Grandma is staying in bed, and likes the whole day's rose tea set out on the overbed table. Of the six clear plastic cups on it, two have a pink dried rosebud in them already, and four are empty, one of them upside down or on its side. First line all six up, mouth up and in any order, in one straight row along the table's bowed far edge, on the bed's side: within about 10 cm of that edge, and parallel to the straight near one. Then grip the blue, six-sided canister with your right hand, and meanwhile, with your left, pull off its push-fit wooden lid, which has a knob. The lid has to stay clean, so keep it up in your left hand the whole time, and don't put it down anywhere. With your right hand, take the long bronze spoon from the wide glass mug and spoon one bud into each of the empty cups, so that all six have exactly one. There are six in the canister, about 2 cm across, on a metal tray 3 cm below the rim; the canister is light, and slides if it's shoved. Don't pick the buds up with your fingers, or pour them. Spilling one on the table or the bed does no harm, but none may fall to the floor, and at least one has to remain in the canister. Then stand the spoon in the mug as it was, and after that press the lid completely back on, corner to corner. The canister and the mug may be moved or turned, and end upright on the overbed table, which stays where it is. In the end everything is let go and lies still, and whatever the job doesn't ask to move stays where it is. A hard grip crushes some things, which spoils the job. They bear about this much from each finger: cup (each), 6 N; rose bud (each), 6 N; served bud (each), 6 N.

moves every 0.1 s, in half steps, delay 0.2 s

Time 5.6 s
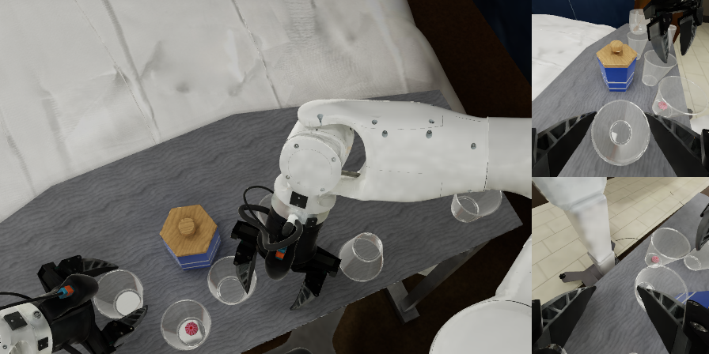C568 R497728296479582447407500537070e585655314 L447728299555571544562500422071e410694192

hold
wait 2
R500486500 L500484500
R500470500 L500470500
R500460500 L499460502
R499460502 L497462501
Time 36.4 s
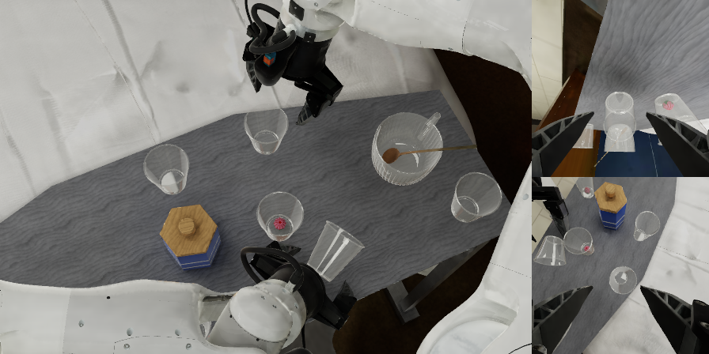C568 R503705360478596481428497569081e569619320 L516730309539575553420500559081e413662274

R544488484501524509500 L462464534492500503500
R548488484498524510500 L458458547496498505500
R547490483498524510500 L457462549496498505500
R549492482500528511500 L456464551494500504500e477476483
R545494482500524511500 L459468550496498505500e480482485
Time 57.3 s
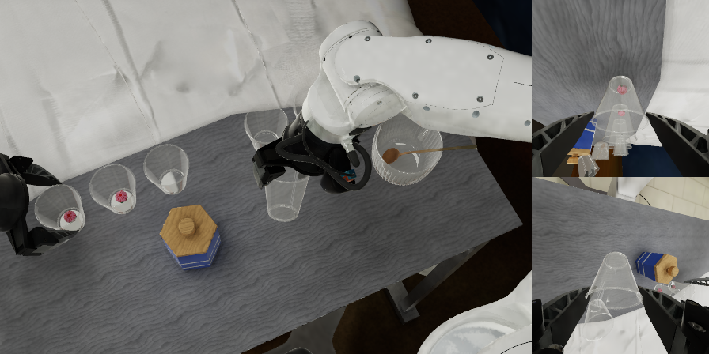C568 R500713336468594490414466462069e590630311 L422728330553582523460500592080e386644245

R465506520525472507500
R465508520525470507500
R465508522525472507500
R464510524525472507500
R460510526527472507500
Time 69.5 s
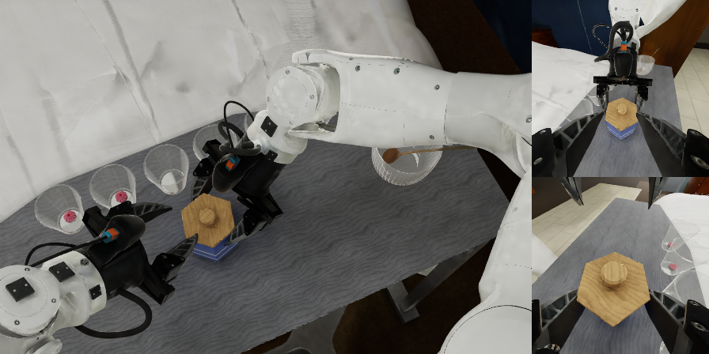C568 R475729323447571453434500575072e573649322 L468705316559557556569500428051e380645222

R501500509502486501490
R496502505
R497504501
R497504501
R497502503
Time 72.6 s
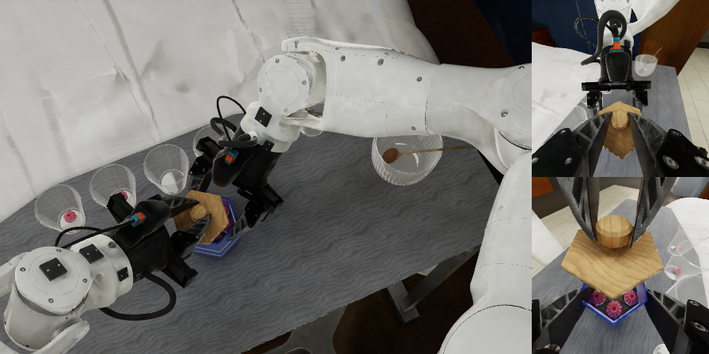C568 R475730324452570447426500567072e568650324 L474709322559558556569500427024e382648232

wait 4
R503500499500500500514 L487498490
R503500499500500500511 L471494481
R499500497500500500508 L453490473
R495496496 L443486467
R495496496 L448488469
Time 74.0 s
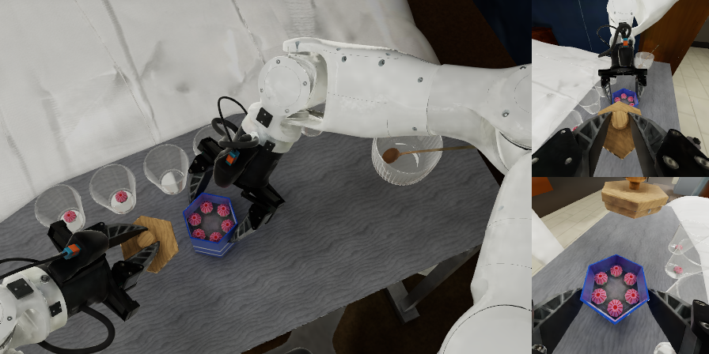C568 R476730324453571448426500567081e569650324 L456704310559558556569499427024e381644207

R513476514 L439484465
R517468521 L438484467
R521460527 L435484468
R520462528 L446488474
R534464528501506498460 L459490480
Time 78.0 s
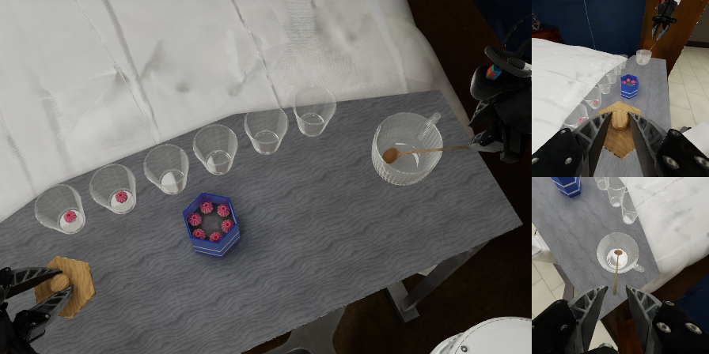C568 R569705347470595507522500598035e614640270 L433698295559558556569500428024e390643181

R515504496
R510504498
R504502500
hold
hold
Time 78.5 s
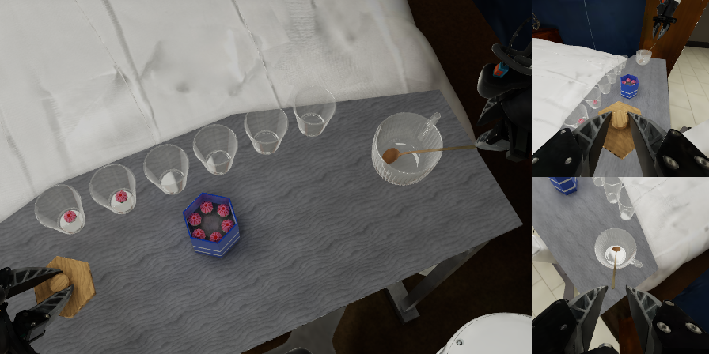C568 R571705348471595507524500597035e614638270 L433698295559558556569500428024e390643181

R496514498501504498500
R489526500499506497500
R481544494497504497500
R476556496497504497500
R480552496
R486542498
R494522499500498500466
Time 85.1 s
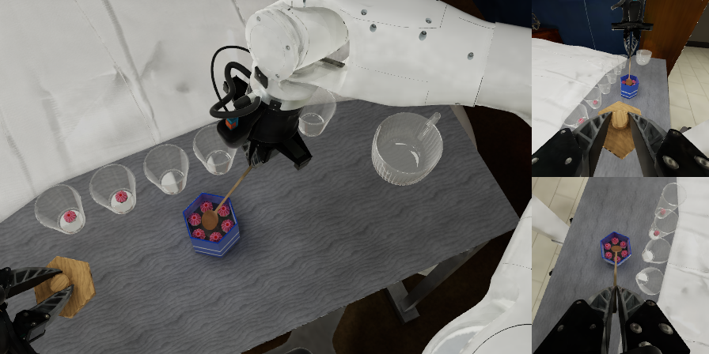C568 R492706338479596481436501577007e576632321 L433698295559558556569500428024e390643181

R493514486492502509494
R492514488492502509494
R502516496487500516494
R512518507482502523494
R522524514478506525494
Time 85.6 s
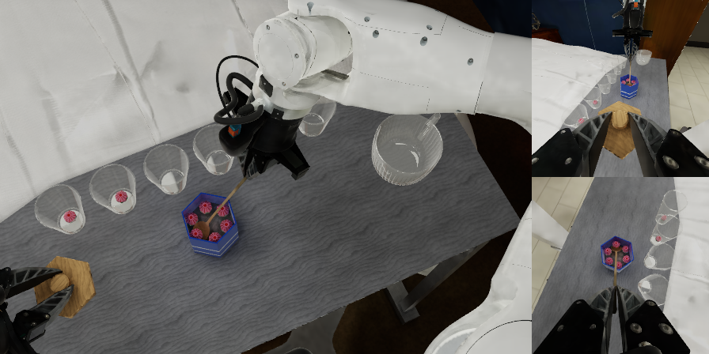C568 R490710335471592475435501576007e578636320 L433698295559558556569500428024e390643181

R524526515476506526494
R523528512476506526494
R520530509476506526494
R518530503476506525494
R517528501480506522494
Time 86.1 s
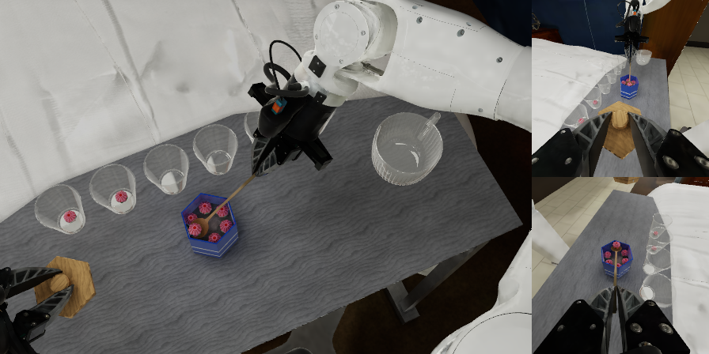C568 R493715338447573457437500578007e583643317 L433698295559558556569500428024e390643181

R513522501485504515494
R512518498486504513494
R506514496485504515494
R506516496485506515494
R505512498491504511494
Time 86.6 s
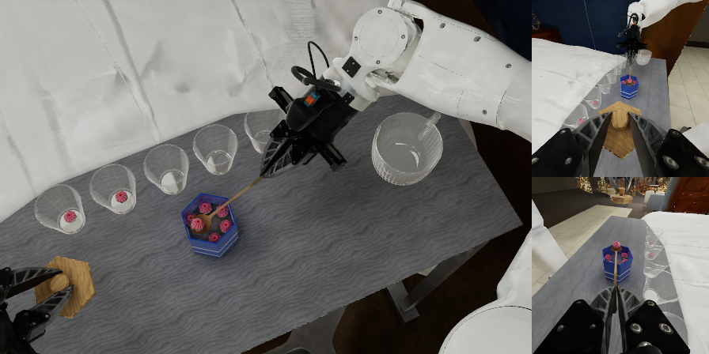C568 R496719338435558451440500580007e584648316 L433698295559558556569500428024e390643181

R508502497488504512494
R510488498481506518494
R510496498486504512494
R505506498
hold
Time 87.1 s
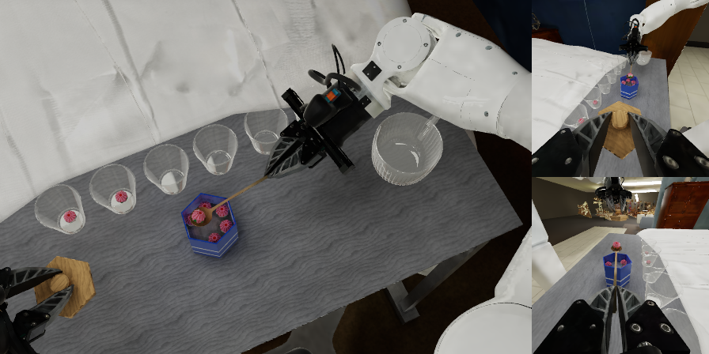C568 R497719338426542448443502582007e584652316 L433698295559558556569500428024e390643181

hold
hold
R492494514503504497494
R483490530504508495494
R472482549506512492494
R465482561507516488494
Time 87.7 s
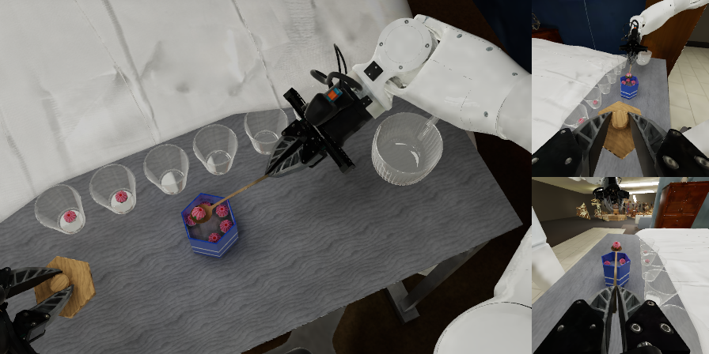C568 R496719340425543449445503584007e583653316 L433698295559558556569500428024e390643181

R469484552508512491494
R468498549508512491494
R465514557509516489494
R475510537506510492494
R485502515508502482494
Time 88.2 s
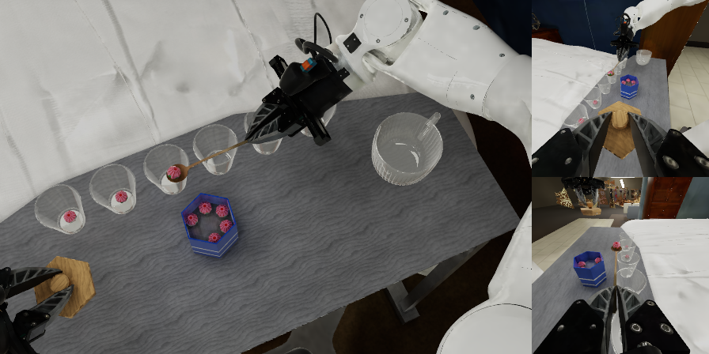C568 R489717353424552462457502590007e579650319 L433698295559558556569500428024e390643181

R485498509513502471494
R478484501518500469494
R483480495517498466494
R483474493516498468494
R483472495518498469494
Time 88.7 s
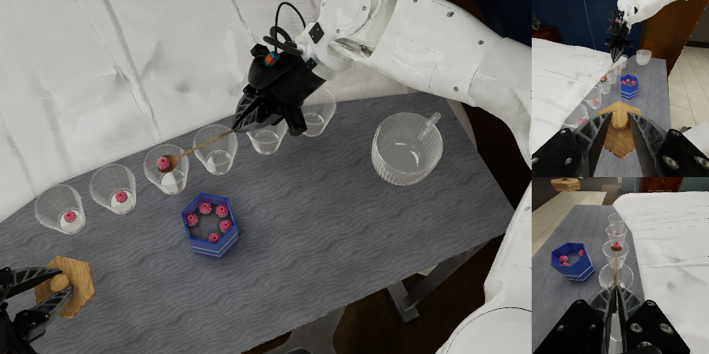C568 R485718357436571471461503592007e575645321 L433698295559558556569500428024e390643181

R483472495517498466494
R481470494517498466494
R480468491517496466494
R482468492517496466494
R479470493517496466494e440468513
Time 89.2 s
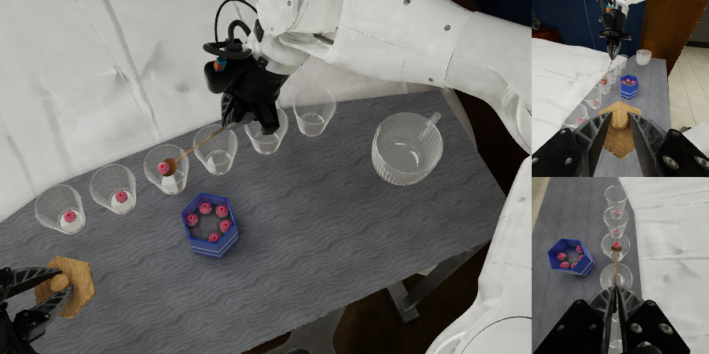C568 R482712355462591482462502593007e568636324 L433698295559558556569500428024e390643181

R477474492517496466494e430466511
R468476488517498466494
R466478488518498464494
R464480487516496468494
R466482488515498470494
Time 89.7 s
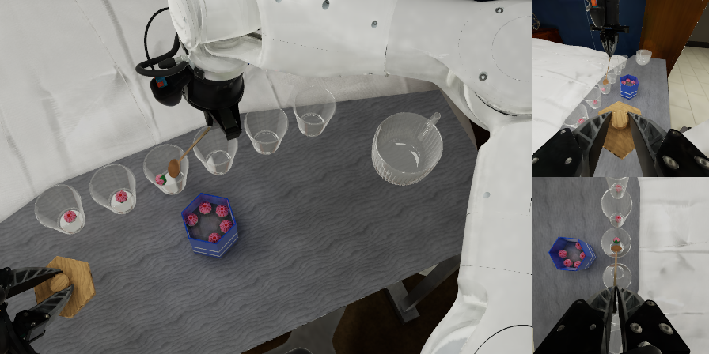C568 R477706353492600495462502593007e553627327 L433698295559558556569500428024e390643181

R487472499507498490494
R508464508497498512494e525468491
R532452512489504526494e580472491
R542442514489508530494
R547456487488520528494
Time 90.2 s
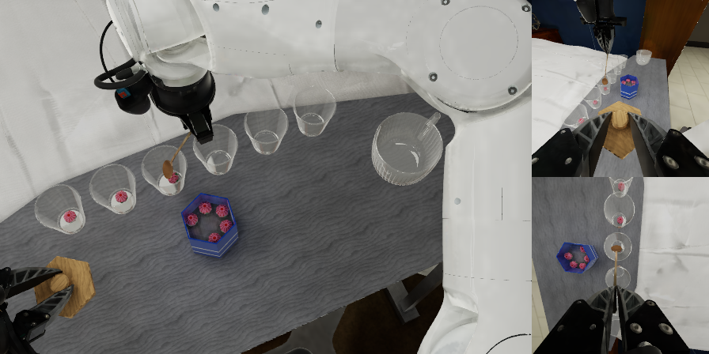C568 R473700351500600498460502592007e544619325 L433698295559558556569500428024e390643181

R549474462487528520494
R546492444487532514494
R542498442489534510494
R528502460493520506494e549504482
R528502460493520506494e540472472
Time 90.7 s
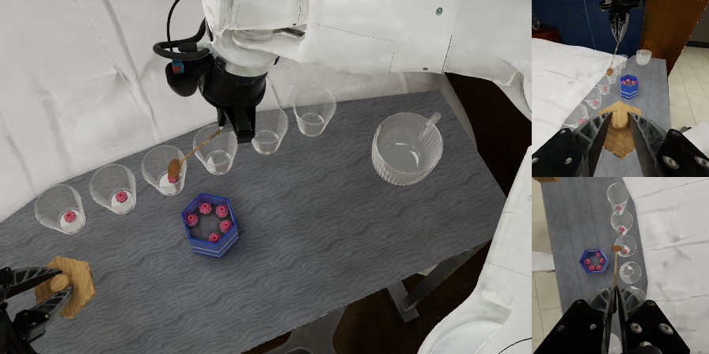C568 R484692343481598490480506598007e567620322 L433698295559558556569500428024e390643181

R533500453491526505494
R532498466495522502494
R527498472497518503494e531472468
R524498469497518503494
R523498471497516503494
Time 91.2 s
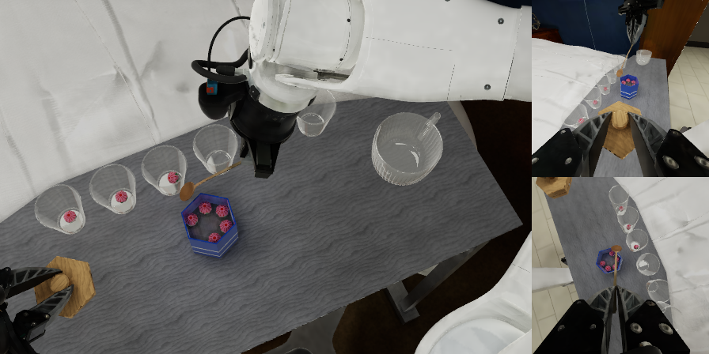C568 R490693333474596487499513599007e578616315 L433698295559558556569500428024e390643181

R519498476497514503494
R513500484497510501494
R512500488497508501494
R512500488497506501494e510482482
R510500487499506502494e508478482
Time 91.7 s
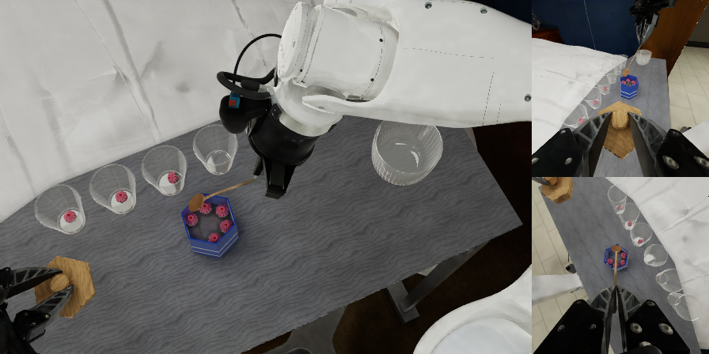C568 R494693326470594487511517598007e584614310 L433698295559558556569500428024e390643181

R508498492502506501494
R508500491500506500494
R509500489497506501494
R508500491e498472484
R506500496e493470486
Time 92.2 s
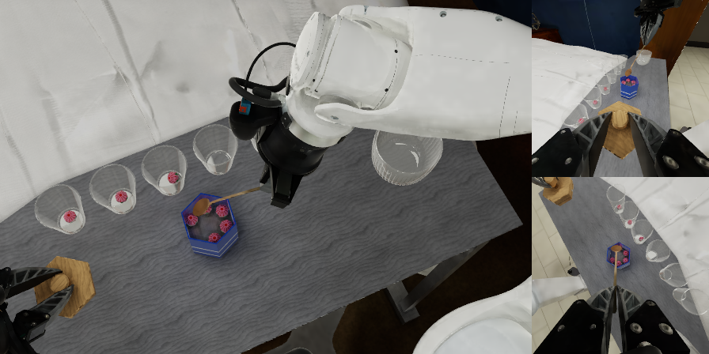C568 R496693323468594487516518597007e586611307 L433698295559558556569500428024e390643181

R506498502
hold
hold
hold
R498508510500488500494
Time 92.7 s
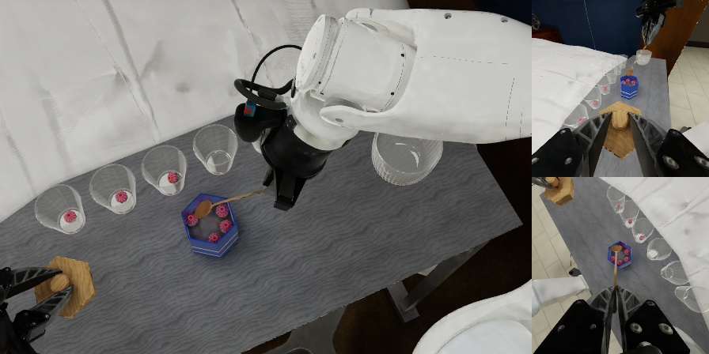C568 R497693323467594487517519597007e586608305 L433698295559558556569500428024e390643181

R498514521500474500494
R499532528499472497494
R499546523499476497494e446476525
R502554512499486497494e456484520
R507554505
R504548502
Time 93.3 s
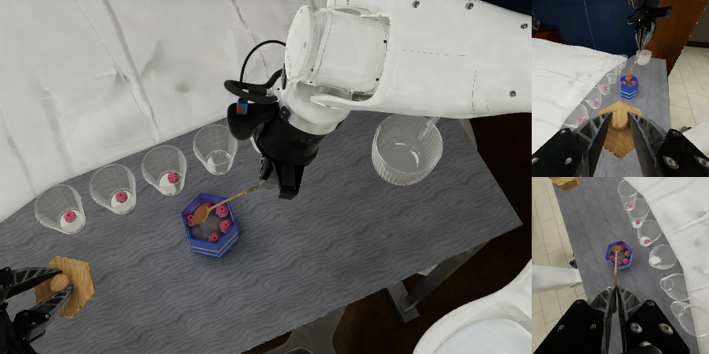C568 R495699327470593481497520598007e579606309 L433698295559558556569500428024e390643181

R503544499
R497530503500500504494
R492520508501498509494
R491514511500500511494
R490514509499500513494
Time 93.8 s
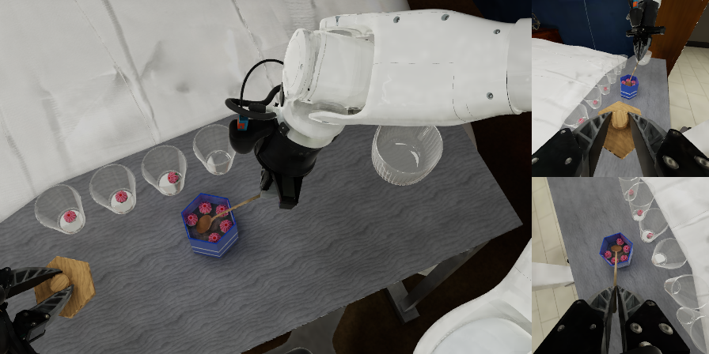C568 R495709328468593480495519598007e577609312 L433698295559558556569500428024e390643181

R501518509500498520494
R514520508499496528494
R522522505498496534494
R523522508499496537494
R521524507500496535494
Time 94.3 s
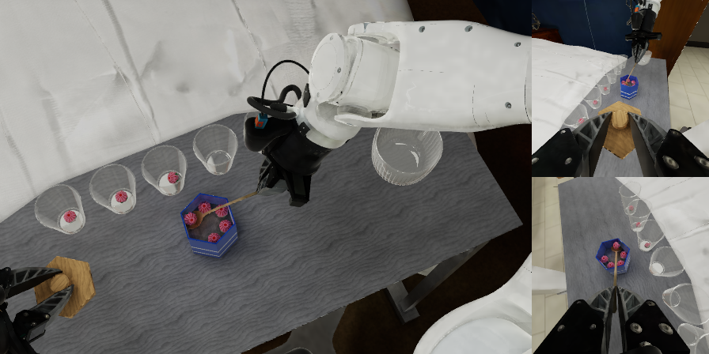C568 R495712330453586479488517598007e582615312 L433698295559558556569500428024e390643181

R518526508500496535494
R515528506500496535494
R515528506499498532494
R512522503500500520494
R509518504501498518494
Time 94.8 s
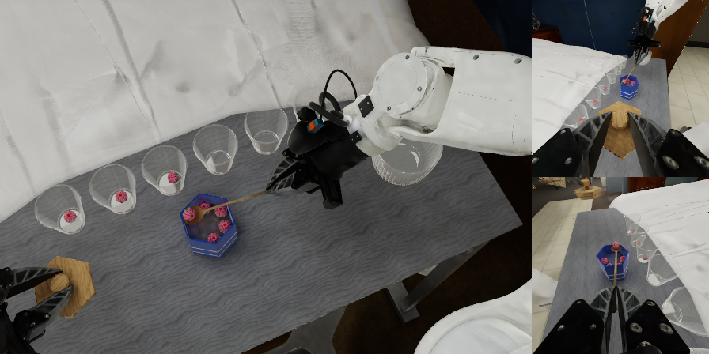C568 R498717331428566477477509597007e593627308 L433698295559558556569500428024e390643181

R504512506501496522494
R508520506502498520494
R508506501503496523494
R508494501503496528494
R507496503502498516494
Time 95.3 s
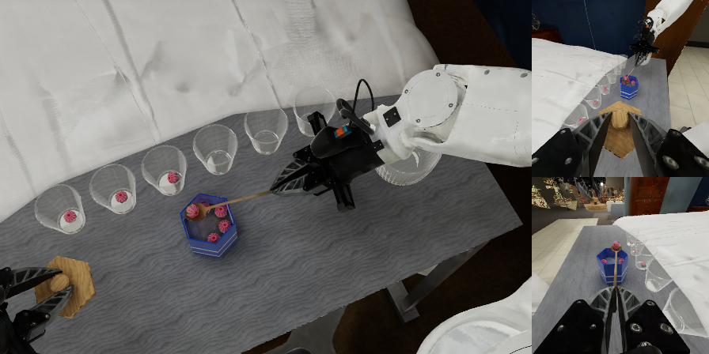C568 R499720332417550475473502596007e593632308 L433698295559558556569500428024e390643181

R506506501
hold
hold
R507496518499506497494
R513490536499510493494
R519484558499516491494
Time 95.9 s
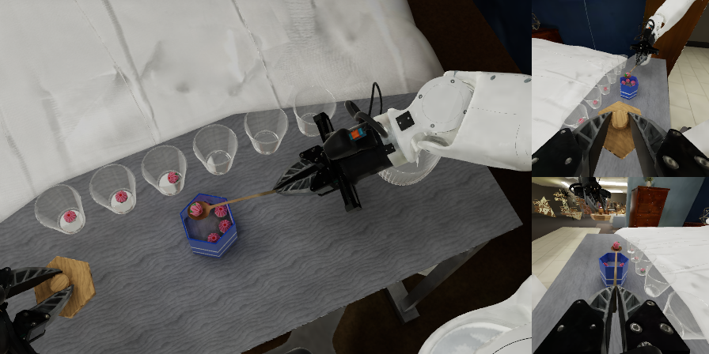C568 R500719333413543475472499596007e593634308 L433698295559558556569500428024e390643181

R520482570500520489494
R518486560502516490494
R516498559502516490494
R519510567498518488494
R514510549499514491494
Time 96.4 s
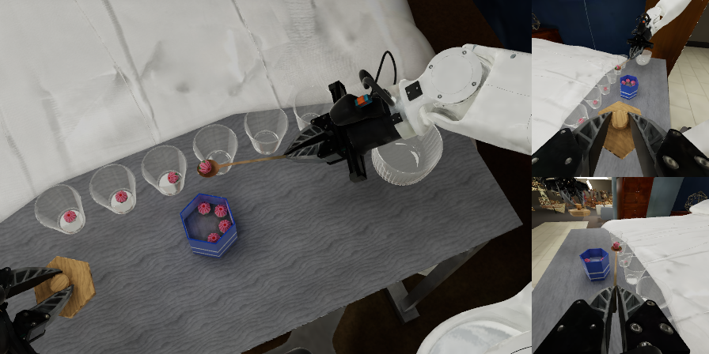C568 R504716346415550486485501599007e595633307 L433698295559558556569500428024e390643181

R502504525502506481494e497494501
R496500515503504468494
R484482513505502467494
R481480505504500465494
R480476500505498463494
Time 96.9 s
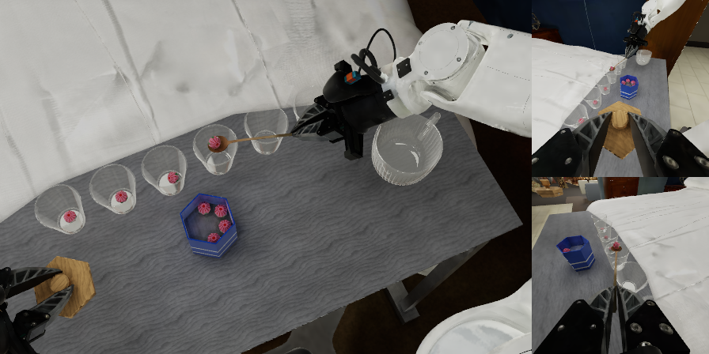C568 R506718355425566494494503600007e592630308 L433698295559558556569500428024e390643181

R480472500505498463494
R480468500505498463494
R478468501505498463494
R476468500505496463494
R478470499504496460494
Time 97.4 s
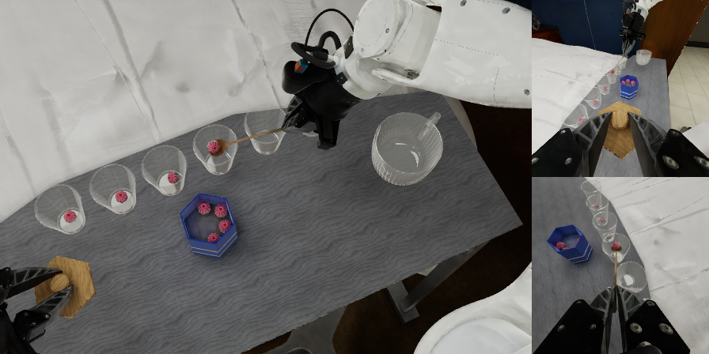C568 R503713355452587496496503600007e584618312 L433698295559558556569500428024e390643181

R476472500504498460494e423460521
R473472502503498462494e415464520
R468478499503496462494
R463482499504498460494
R460484496503498462494
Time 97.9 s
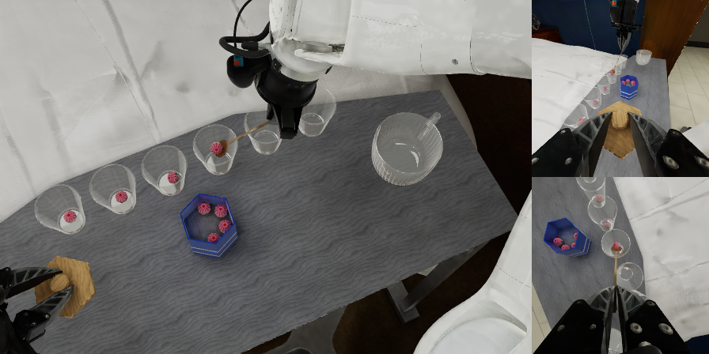C568 R498706355484599497497502600007e565607317 L433698295559558556569500428024e390643181

R462486497503498467494
R487478499502498490494e447466482
R508468501502498512494e517464475
R531452509500498524494
R531444505498494534494
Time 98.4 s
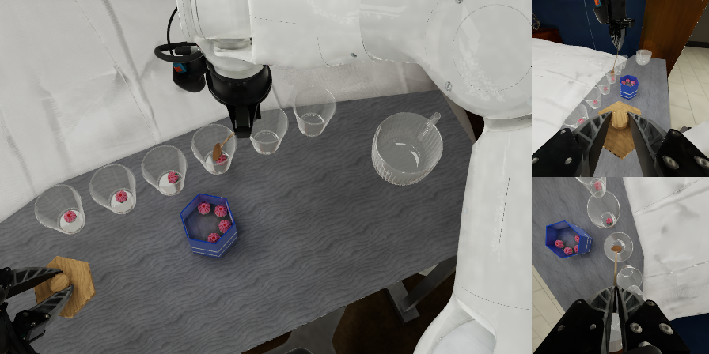C568 R492702354505600498496502600007e545600316 L433698295559558556569500428024e390643181

R522458501498484530494
R506472496499474522494
R494490493500468515494
R490498493502466512494
R486502492502464510494
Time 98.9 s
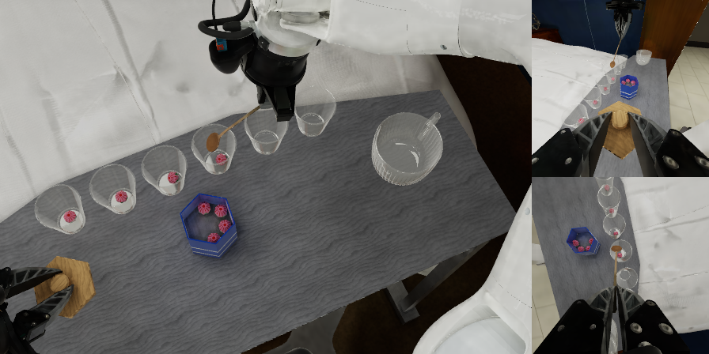C568 R495692354483598496479501598007e561597312 L433698295559558556569500428024e390643181

R485504489501464507494
R484504491501466507494
R485502494501464509494
R485502494501464509494
R485504494503466508494
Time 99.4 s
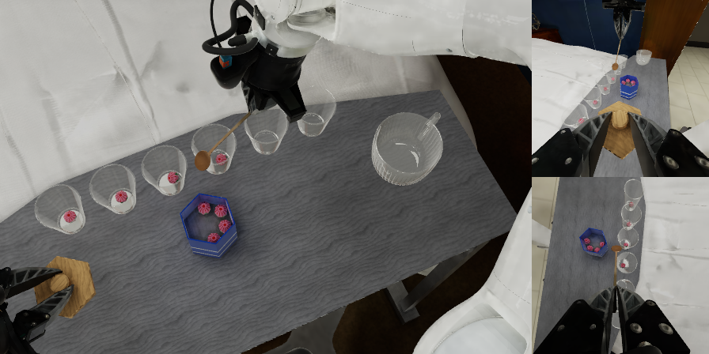C568 R492692352477597490449496586007e562599312 L433698295559558556569500428024e390643181

R484504491503466508494
R486504492501464509494e503522514
R485504494501464509494e502524516
R485504494501466509494
R484504491501464509494
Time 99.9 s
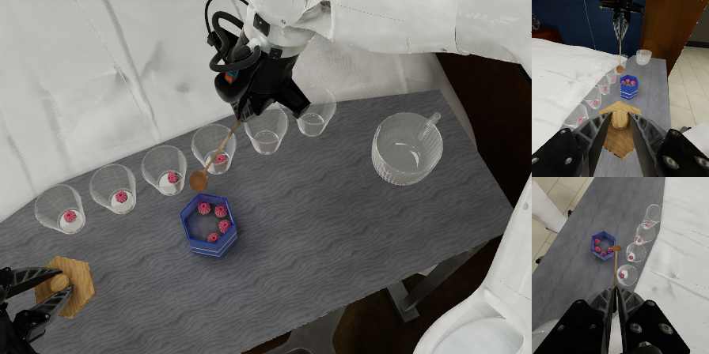C568 R488693349474595484424490564007e561602315 L433698295559558556569500428024e390643181

R483504493501464507494
R483504493501464507494
R483504493503466508494
R491504496502480505494
R491502496500484504494
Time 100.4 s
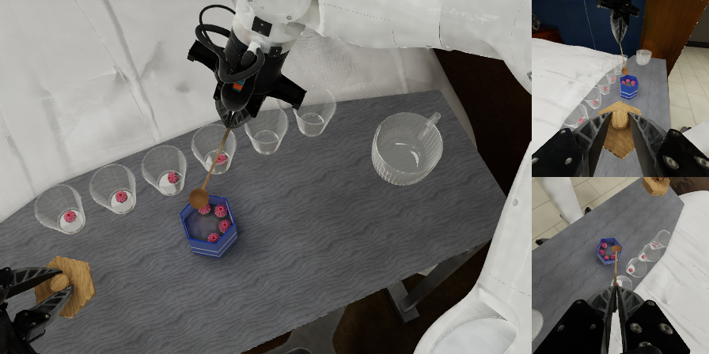C568 R484693347473593476408483535007e559605318 L433698295559558556569500428024e390643181

R488502497500478504494
R489502495502476505494e495518511
R489504495502478505494e497518512
R489504495499478506494
R491504496500480504494
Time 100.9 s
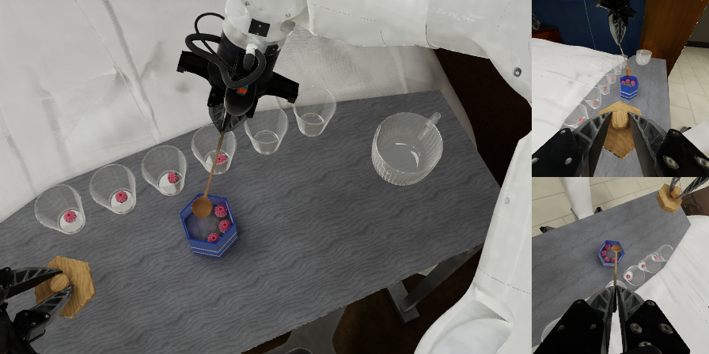C568 R481693346474592472404478516007e557607319 L433698295559558556569500428024e390643181

R494502498501490503494
hold
hold
hold
R495496491511500496494
